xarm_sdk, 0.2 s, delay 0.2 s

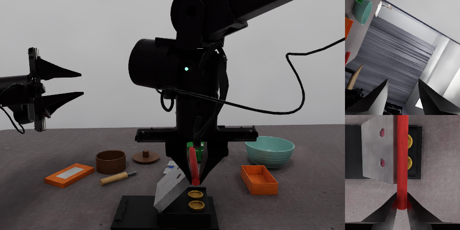R 201 -61 106, 25 -4 -97, -9 -100 2, 12. L 394 156 226, 19 -98 7, 44 15 88, 38. Camera -224 4 307, 97 -7 -23, -7 -100 0
right.set_servo_cartesian([201.4, -61.0, 105.8, 179.0, -14.4, -5.0])
right.set_gripper_position(112)
left.set_servo_cartesian([393.6, 155.6, 226.1, 85.3, 27.7, 8.8])
left.set_gripper_position(352)

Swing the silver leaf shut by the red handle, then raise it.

right.set_servo_cartesian([206.9, -8.4, 124.3, 179.6, -14.8, -5.2])
right.set_gripper_position(0)
left.set_servo_cartesian([393.5, 155.9, 226.3, 85.3, 27.6, 8.8])
left.set_gripper_position(364)
